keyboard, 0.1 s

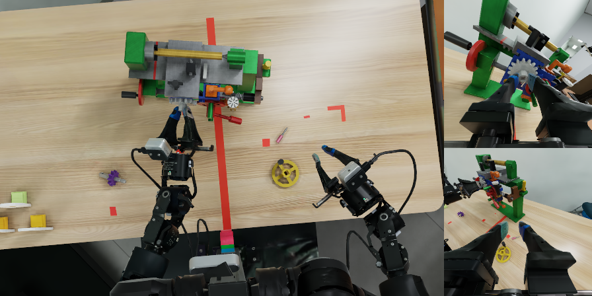R 207 1246 95, -61 26 75, 78 2 63, 19. L -87 1267 188, 8 0 100, 88 -47 -7, 17. Camera 1470, 0 100 8, 100 0 0

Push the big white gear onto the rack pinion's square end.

L> d1 l4 x17
